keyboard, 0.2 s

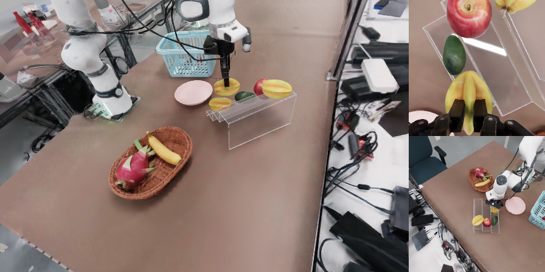R 15 515 761, 0 100 0, -9 0 -100, 11. Camera 706, -11 73 67, 99 15 0

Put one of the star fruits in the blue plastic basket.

> a12 r8 w25 q4 x11
